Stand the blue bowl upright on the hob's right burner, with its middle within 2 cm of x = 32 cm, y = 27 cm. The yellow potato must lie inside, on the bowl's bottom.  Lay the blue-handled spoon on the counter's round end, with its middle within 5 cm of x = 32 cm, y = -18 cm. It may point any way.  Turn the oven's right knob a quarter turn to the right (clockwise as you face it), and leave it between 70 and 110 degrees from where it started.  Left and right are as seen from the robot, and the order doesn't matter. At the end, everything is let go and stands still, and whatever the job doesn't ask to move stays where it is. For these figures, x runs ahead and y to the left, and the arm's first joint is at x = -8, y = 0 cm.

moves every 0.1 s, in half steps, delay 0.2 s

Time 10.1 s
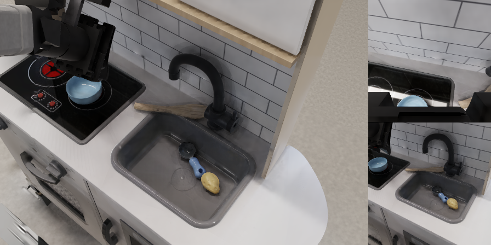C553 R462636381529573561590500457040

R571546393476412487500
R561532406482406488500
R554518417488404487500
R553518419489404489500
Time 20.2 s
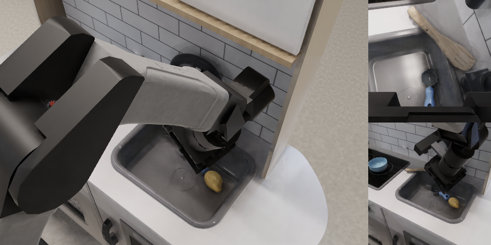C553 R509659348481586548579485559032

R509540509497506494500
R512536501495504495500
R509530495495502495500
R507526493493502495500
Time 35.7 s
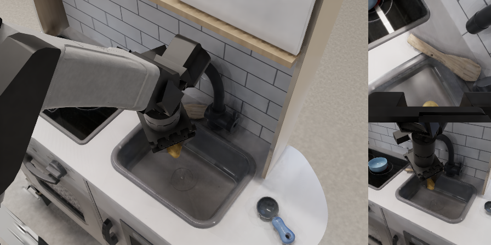C553 R493654352498589545593486534024

R395426616536534512490
R399424613532534514490
R401426611528534515490
R411428614526534515490
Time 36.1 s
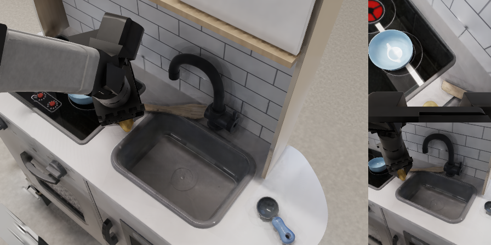C553 R470651366495584554597491523024

R419440615524532515490
R444482587518528514490
R467524558509524511490
R492542531505518507490
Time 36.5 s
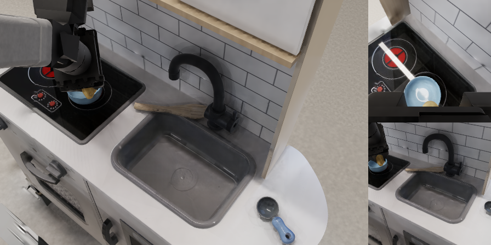C553 R453643381495578563599497512024

R505540524504514503490
R509524521506510501490
R508518517508508499490
R508510513506506499490
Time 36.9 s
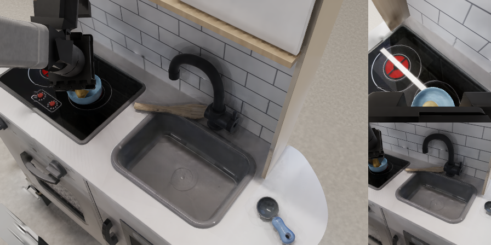C553 R449650384495578563600501506023

R507506509504504500490
R505502509
R505502509
R507502507
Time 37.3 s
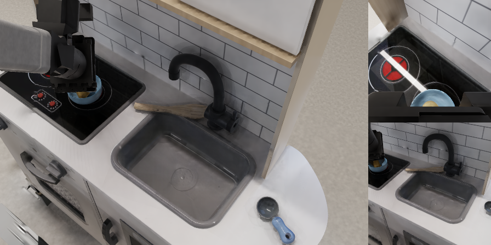C553 R450652385496577564600501505023

R507502507
R507502507
R505500505
R505498505
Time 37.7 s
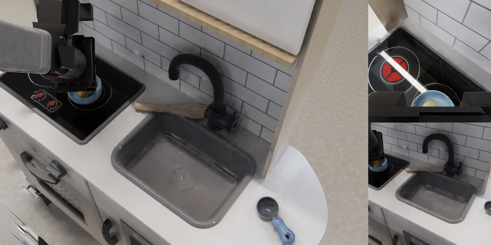C553 R450652385496576565600502504023

R505496505
R502496504
R502496504
R502496504
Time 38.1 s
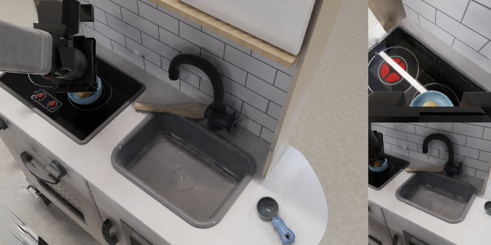C553 R450652386497576565600501503023

R502496504
R502496504
R500496504
R499496504
R499496504
R499496504502500500514
R499496504502500500512
R498498502500500500512
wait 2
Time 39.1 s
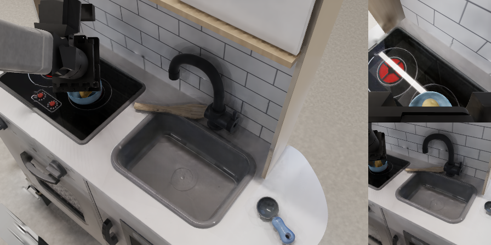C553 R450652386497576565600501503036

hold
R500504496
R498490496502500500500
R500476498
R498454498508500499500
R498430500512500499500
R488404483511500491500
R479382464508500483500
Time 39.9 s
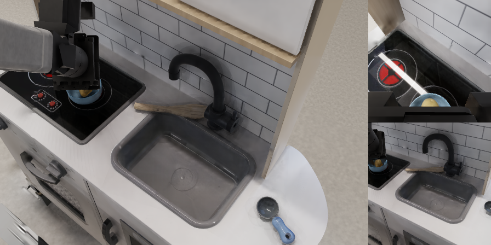C553 R451651387497575566600501503035

R464402434499500462500
R450444407489500443500
R449496383479500428500
R464526371470504421500
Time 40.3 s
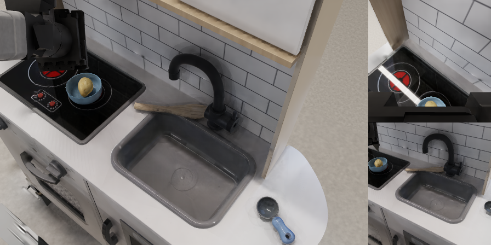C553 R447635386506569572600491501035

R486528371471508415500
R498510381477508412500
R501502391483508409500
R499506395485508409500
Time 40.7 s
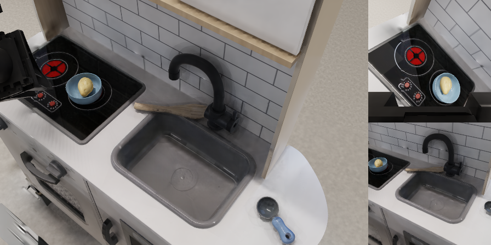C553 R435639371528570565590457507035

R504524399483508407500
R508546398479510408500
R512560404479510408500
R512558416483508409500
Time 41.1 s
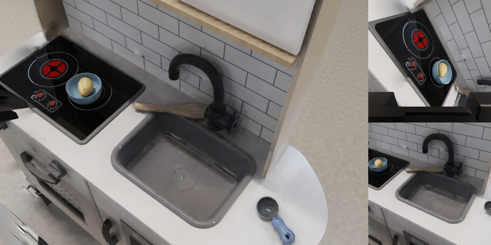C553 R428641360554556563566425510035

R507562441490506415500
R503564457494504422500
R507560471498502436500
R513552476497500446500
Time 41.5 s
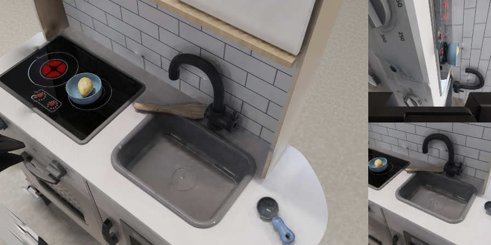C553 R427657349576533557528406518035

R522530481498500464500
R523518489499500478500
R534496494499506488500
R539490503499510492500
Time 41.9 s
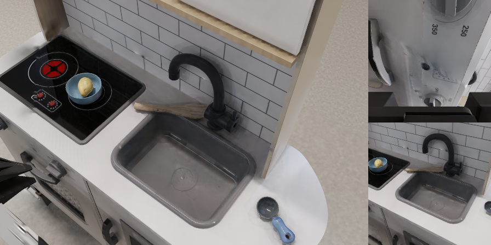C553 R429670346582515555505402518035

R545488505497514494500
R544490501495514495500
R534492496493510495500
R525492493493506495500
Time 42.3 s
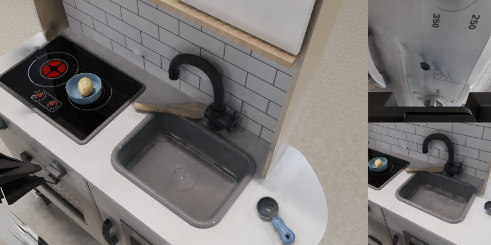C553 R433671347585512551505401516035

R515492494493502495500
R511492493493502495500
R509492493493500495500
R509492493493500495500
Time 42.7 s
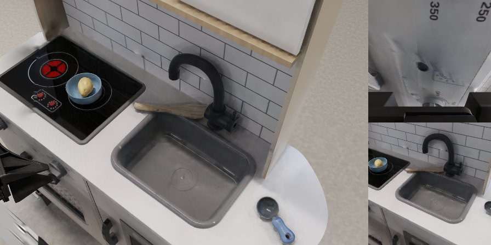C553 R436671347587512548505401515035

R509492493493500495500
R509494493493500495500
R509494493493502495500
R507494495493502495500
R505494495494500497500
R502498498
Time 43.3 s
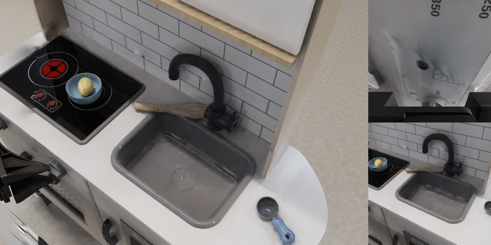C553 R437670346587512548504401517035

hold
R495500505
R495500505
R495500505
